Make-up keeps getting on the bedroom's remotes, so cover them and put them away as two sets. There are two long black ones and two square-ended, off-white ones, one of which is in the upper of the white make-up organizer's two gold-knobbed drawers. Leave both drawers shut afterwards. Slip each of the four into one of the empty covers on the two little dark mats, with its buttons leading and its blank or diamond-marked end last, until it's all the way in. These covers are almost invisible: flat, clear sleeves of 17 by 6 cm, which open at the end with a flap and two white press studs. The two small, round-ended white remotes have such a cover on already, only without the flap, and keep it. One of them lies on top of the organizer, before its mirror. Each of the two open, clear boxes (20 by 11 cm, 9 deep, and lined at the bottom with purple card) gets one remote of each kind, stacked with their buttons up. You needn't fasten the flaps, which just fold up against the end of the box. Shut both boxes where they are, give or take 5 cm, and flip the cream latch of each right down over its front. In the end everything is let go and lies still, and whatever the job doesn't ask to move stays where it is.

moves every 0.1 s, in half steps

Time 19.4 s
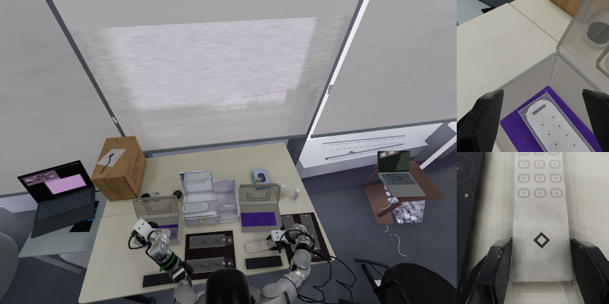C550 R546766327430570491487499599044e565717293 L399738337431553549557498582062e450733289

L522494511510546512505
L522490508512546511500
L525490505510546509500
L528492503511544507500
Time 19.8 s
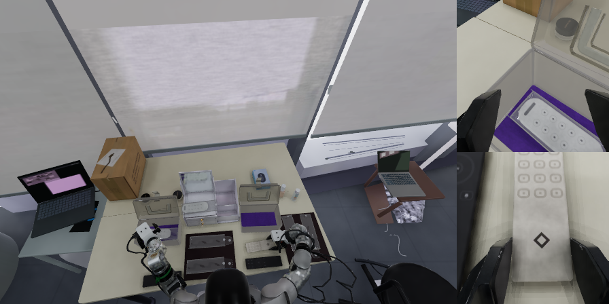C550 R546766327430570491487499599044e565717293 L403738337445547568578500563066e444737278

L528490500512544505500
L531490497513544503500
L532490494513544503500
L535488492513544503500e467490432
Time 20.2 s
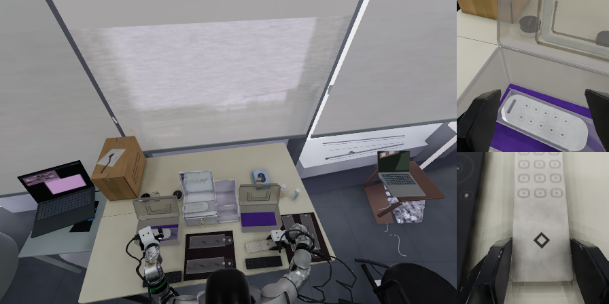C550 R546766327430570491487499599044e565717293 L409739336465544583592499539066e438738267

L535488489511544501500e468484433
L541484490510544499500
L541484490510544499500
L541486484507542499505
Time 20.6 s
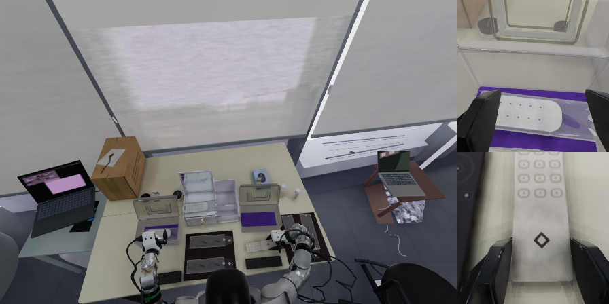C550 R546766327430570491487499599044e565717293 L418739334490541590599498512067e434735257

L540486482507542499505
L540488480506542498500
L542490478504540499500
L540490477503540500500
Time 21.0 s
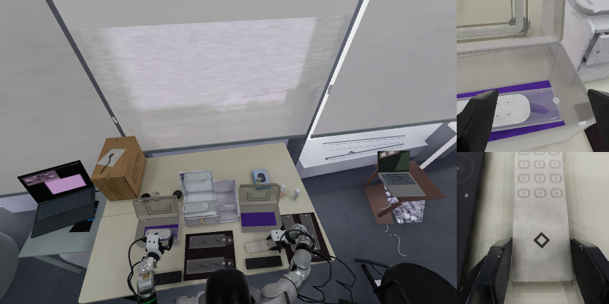C550 R546766327430570491487499599044e565717293 L428739331516541590599496484070e431732251

L540490477503540500500
L539492475501542502500
L538496474498540501500
L538496474498540504500
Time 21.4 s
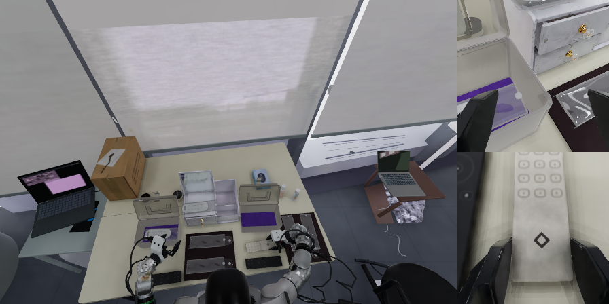C550 R546766327430570491487499599044e565717293 L437740327541542581590494458070e429728248

L538498474498540504500
L537500472498540507505
L534502472498538507505
L535504471496538508500
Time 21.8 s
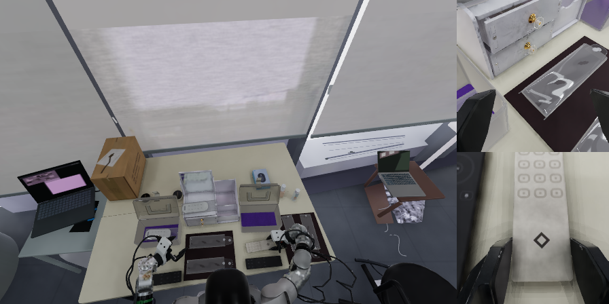C550 R546766327430570491487499599044e565717293 L447741322560545566576494435074e427725249

L535504471495538509500
L535506471495538512500
L535506471497540513500
L538506471499540514500
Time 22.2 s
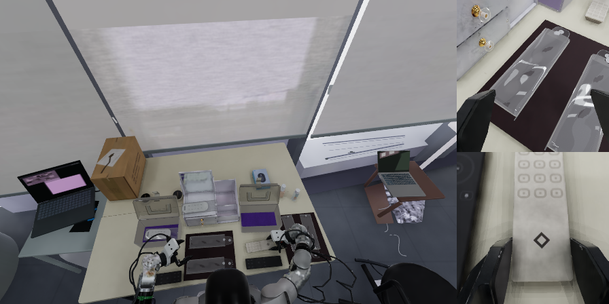C550 R546766327430570491487499599044e565717293 L455743316572551547557494418074e425722250

L538508471500538516500
L538510471500538518500
L538510471500538518500
L538512471500538518500
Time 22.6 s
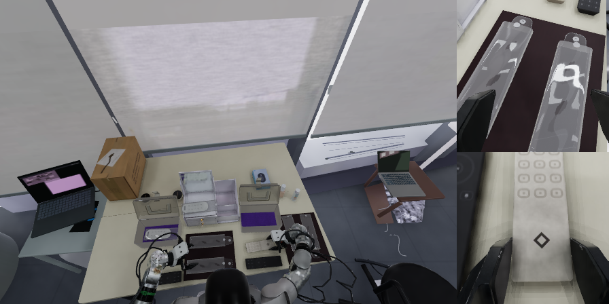C550 R546766327430570491487499599044e565717293 L463746310576559526535497406074e423720254

L535512473500534516500
L526508481502524512500
L519508489503516510500
L516506494504512507500
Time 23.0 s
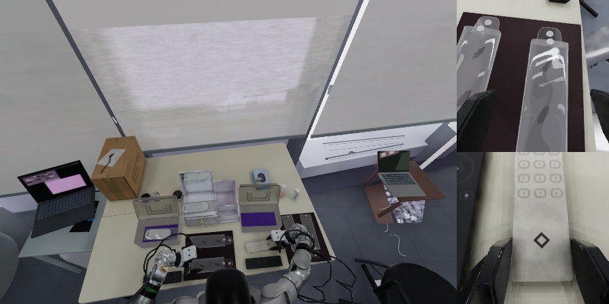C550 R546766327430570491487499599044e565717293 L470749306576564512518497402074e423719257

L513504497504510507500
L509504498504506505500
L506502501504504505500
L505502503505504506500
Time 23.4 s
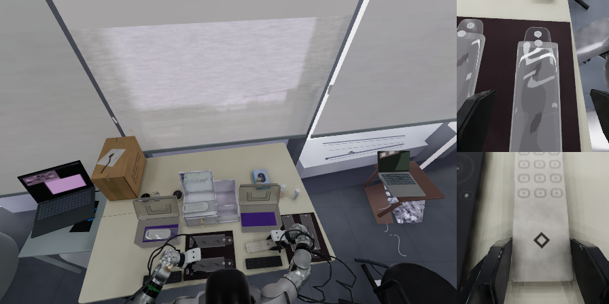C550 R546766327430570491487499599044e565717293 L473750304575566507511497401074e423720258

L507500505505504506500
L505502503504504505500
L501500507
L496496508
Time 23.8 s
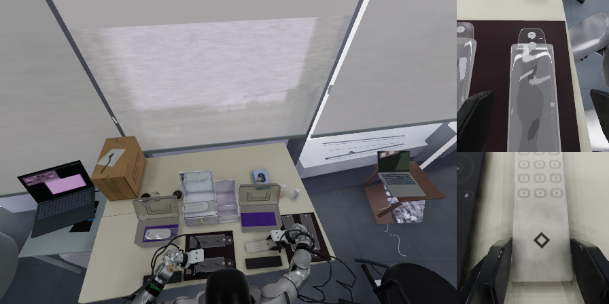C550 R546766327430570491487499599044e565717293 L475751303574567503507497400074e423720260

L493494511506496501500
L492492512506496501500
L492492512506496501500
L492494512506496501500
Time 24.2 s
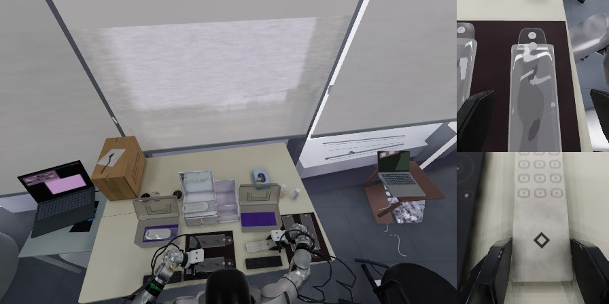C550 R546766327430570491487499599044e565717293 L475751303574568504507498400074e423720260

L493494511
L495498507
L497498503
hold
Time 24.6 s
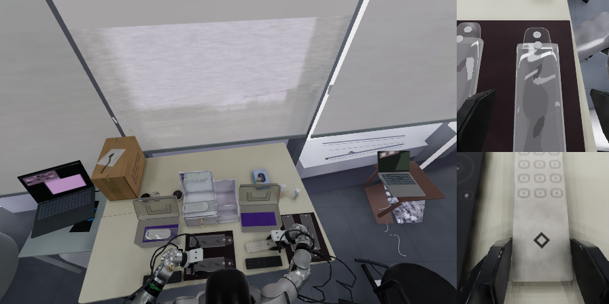C550 R546766327430570491487499599044e565717293 L474751304573568506508500400074e423720260

hold
hold
hold
L515520503
L529538504
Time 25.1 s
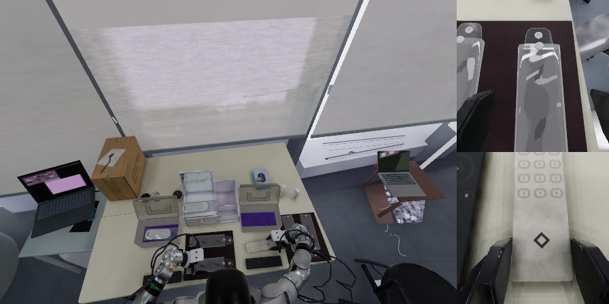C550 R546766327430570491487499599044e565717293 L476752305574567507509501400074e423721260

L528536503
L519538497
L513536500
L514534501
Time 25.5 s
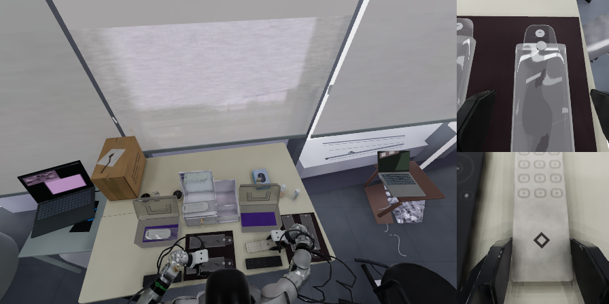C550 R546766327430570491487499599044e565717293 L479758305574567507509500400074e426725261

L511528501
L510522499
L507518499
L504516499
